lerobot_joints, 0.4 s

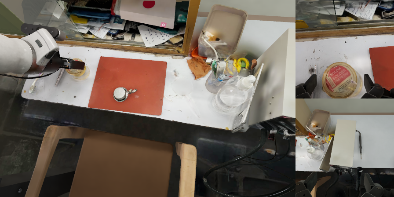R joints -2 -65 -9 -164 -5 127 -5, 343 -529 380, 47 0 -88, -2 -100 -2, 89. L joints 0 29 -27 -127 81 160 -95, 518 180 47, 41 -3 -91, -6 -100 0, 89. Camera 269 -209 594, 27 15 -95, 17 -98 -10
{"right_j1.pos": -2.4, "right_j2.pos": -65.3, "right_j3.pos": -9.0, "right_j4.pos": -164.0, "right_j5.pos": -5.2, "right_j6.pos": 126.6, "right_j7.pos": -5.1, "right_grip.pos": 100, "left_j1.pos": -0.4, "left_j2.pos": 28.6, "left_j3.pos": -26.9, "left_j4.pos": -126.7, "left_j5.pos": 81.1, "left_j6.pos": 160.0, "left_j7.pos": -94.8, "left_grip.pos": 99}

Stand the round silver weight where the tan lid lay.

{"right_j1.pos": -2.4, "right_j2.pos": -65.3, "right_j3.pos": -9.0, "right_j4.pos": -164.0, "right_j5.pos": -5.2, "right_j6.pos": 126.6, "right_j7.pos": -5.1, "right_grip.pos": 100, "left_j1.pos": 1.2, "left_j2.pos": 20.7, "left_j3.pos": -32.4, "left_j4.pos": -131.1, "left_j5.pos": 69.7, "left_j6.pos": 158.1, "left_j7.pos": -88.2, "left_grip.pos": 100}
